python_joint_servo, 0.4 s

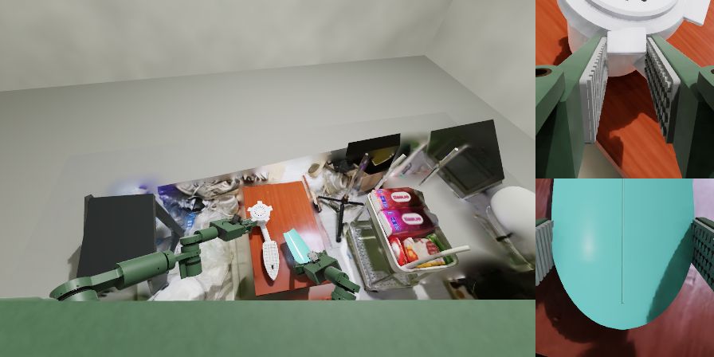R joints 96 -95 38 62 -21 -44 -143, 436 -155 68, 49 17 -85, 45 -89 7, 72. L joints -104 -96 144 -36 34 3 -63, 592 66 87, 52 -52 -67, -53 -82 22, 21. Torso joints 19. Base. Camera 114 2 1010, 62 -1 -79, 0 -100 0
right.servo_j([1.672, -1.657, 0.667, 1.074, -0.375, -0.769, -2.499])
right.gripper.move(0.072)
left.servo_j([-1.808, -1.672, 2.515, -0.637, 0.599, 0.045, -1.104])
left.gripper.move(0.021)
torso.move(0.019)
base.move(0.000, 0.000, 0.000)

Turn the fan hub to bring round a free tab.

right.servo_j([1.785, -1.696, 0.562, 1.022, -0.350, -0.792, -2.645])
right.gripper.move(0.061)
left.servo_j([-1.811, -1.670, 2.522, -0.635, 0.595, 0.043, -1.105])
left.gripper.move(0.009)
